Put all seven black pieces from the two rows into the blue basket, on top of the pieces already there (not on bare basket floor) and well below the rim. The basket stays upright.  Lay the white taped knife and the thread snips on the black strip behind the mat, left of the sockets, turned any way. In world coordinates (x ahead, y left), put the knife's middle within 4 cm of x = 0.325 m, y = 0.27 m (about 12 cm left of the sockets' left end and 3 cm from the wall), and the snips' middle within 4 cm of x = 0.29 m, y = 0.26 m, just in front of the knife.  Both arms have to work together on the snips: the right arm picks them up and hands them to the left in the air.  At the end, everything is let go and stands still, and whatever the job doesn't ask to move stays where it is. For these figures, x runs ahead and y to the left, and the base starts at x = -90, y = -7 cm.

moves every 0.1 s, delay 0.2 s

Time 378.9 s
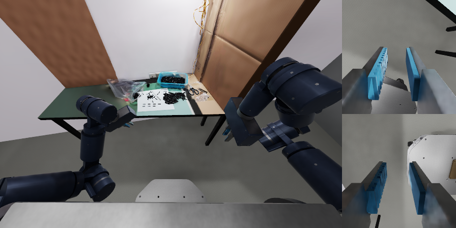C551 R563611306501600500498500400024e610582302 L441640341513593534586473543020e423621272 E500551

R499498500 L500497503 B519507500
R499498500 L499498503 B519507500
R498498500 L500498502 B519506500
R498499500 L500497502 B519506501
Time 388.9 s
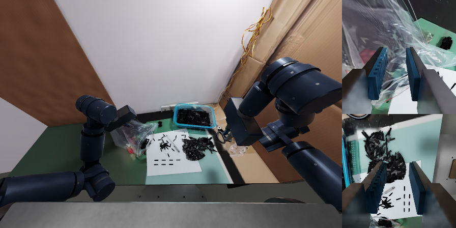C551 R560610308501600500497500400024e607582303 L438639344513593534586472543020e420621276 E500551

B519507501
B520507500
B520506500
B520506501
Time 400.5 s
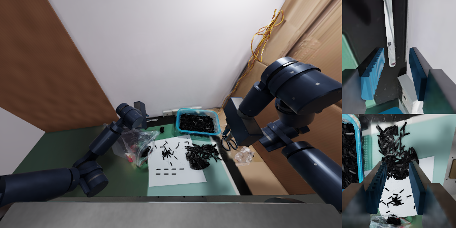C553 R559613303501600500496500400024e606585298 L457662366516587546492454589027e412623277 E500551

L496485484495504506500
L499495497
hold
hold
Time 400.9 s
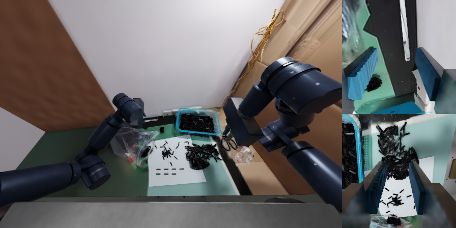C553 R559613303501600500496500400024e606586298 L455654358509593537502463593040e414618282 E500551

hold
R495507499499501500500e498504499
R480525497497503500500e490514495
R462548492496504499500e481526489
R449567486496504499500e473534483
R442579479497503499500e468540476
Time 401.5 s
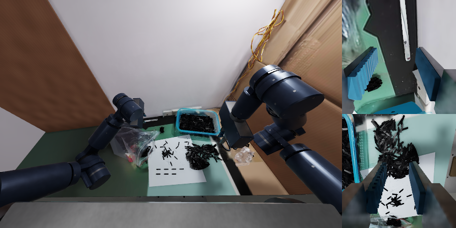C553 R553621302501600497493497400024e603590296 L455654358509593537502463593040e414618282 E500551

R441583472499501499500e465540471
R444578468502497500500e466537467
R450567467504495501500e470530468
R461549469504495502500e477522473
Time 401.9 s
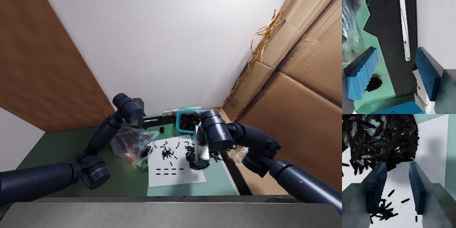C553 R526659292502600495491496400024e588606285 L455654358509593537502463593040e414618282 E500551

R476528481503496502500e486513482
R491509493e495505493
R499501498
hold
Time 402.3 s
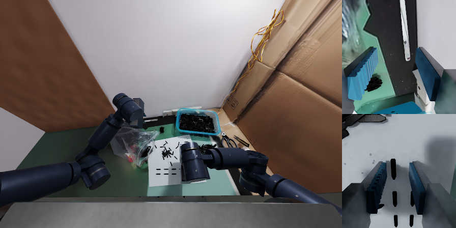C553 R514673283500600500497500400024e581614277 L455654358509593537502463593040e414618282 E500551

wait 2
R499501501500500500492
R499502501500500500492
R500501501
R500501501
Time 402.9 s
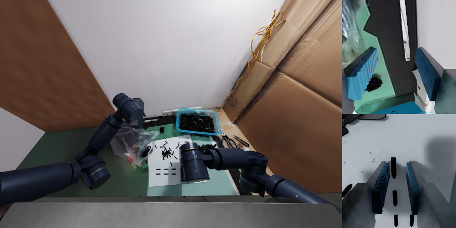C553 R514673283500600500496500400016e580614277 L455654358509593537502463593040e414618282 E500551

R499502501
R499502501
R500502501
R500502501
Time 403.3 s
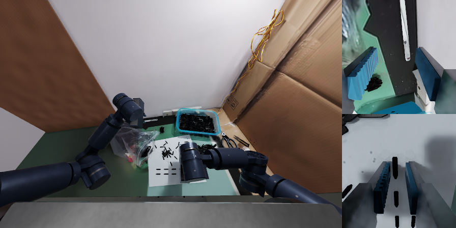C553 R514674284500600500496500400016e580614277 L455654358509593537502463593040e414618282 E500551

hold
R499501500
R499502500
R500502500
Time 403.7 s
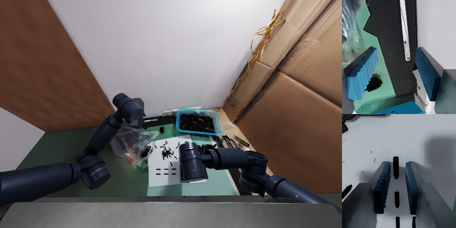C553 R514675284500600500496500400016e580614277 L455654358509593537502463593040e414618282 E500551

R501502500
R500502500
hold
R500501500
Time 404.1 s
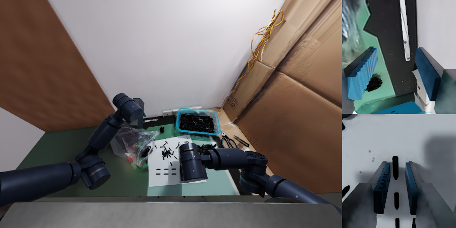C553 R513676284500600500497500400016e580614276 L455654358509593537502463593040e414618282 E500551

R500502500
hold
R500501500
hold
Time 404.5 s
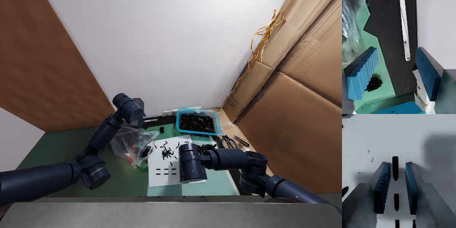C553 R513676284500600500497500400016e580615276 L455654358509593537502463593040e414618282 E500551

R500501500
R500502500
R500500500
R500500500
R500500500
R500498500
R501498499
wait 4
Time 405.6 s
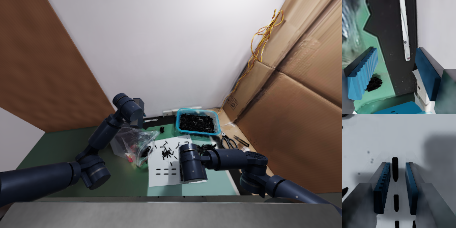C553 R513676284500600500497500400016e580615276 L455654358509593537502463593040e414618282 E500551

R499500502
R499501503
R500501502500500499484
R500500500500500500484
R499499500
hold
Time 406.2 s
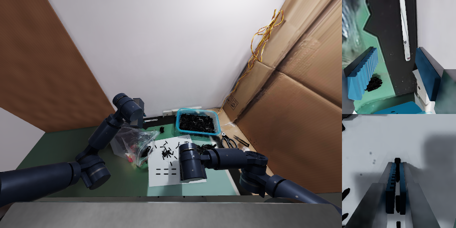C553 R513677284500600500497500400004e580614277 L455654358509593537502463593040e414618282 E500551

hold
R503483515501501500496
R506467529503502501496
R507467538504502501496
R508471543504503501496
R509472543504503502496
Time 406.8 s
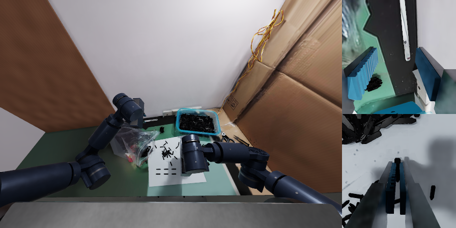C553 R515668293500600503495503400004e581610281 L455654358509593537502463593040e414618282 E500551

R509473543504502501496
R508472544504503501496
R508472543504503502496
R509473543504502501496e499487508
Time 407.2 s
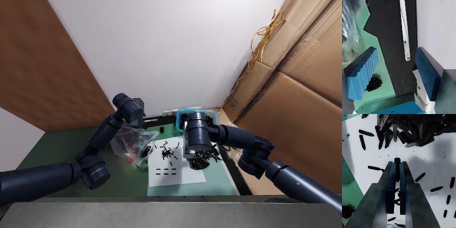C553 R519656312498600509491509401004e584602288 L455654358509593537502463593040e414618282 E500551

R509473543503502501496e495488506
R504484523
R501496505
hold
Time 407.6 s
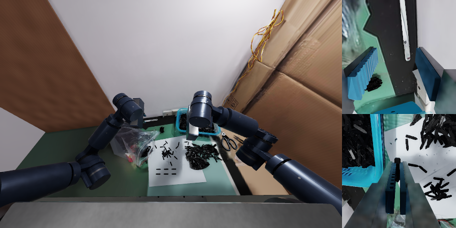C553 R524645329497599514488513402005e584596292 L455654358509593537502463593040e414618282 E500551

hold
R498501505500501501496e499500499
R496505517501502502496e497502498
R495511531502503504496e495504497
R496518542503504505496e493505495
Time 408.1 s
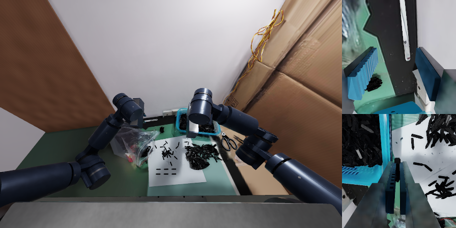C553 R523645333496599514486514402005e583596292 L455654358509593537502463593040e414618282 E500551

R502525547504504503496e491506494
R510530546504503501496e490506494
R515533540504502500496e491506494
R517532531503501498496e491505494
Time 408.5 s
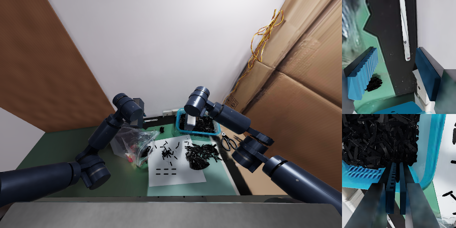C553 R525655352492598520481518404004e580598290 L455654358509593537502463593040e414618282 E500551

R517527522502500497496e492503496
R509517511e496502497
R503507503e498500499
hold
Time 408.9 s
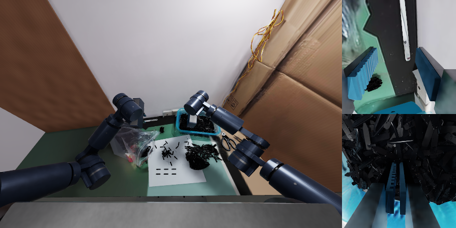C553 R531667362494597523481522404004e577600288 L455654358509593537502463593040e414618282 E500551

hold
hold
hold
R500500500500500500514
R500500500500500500512
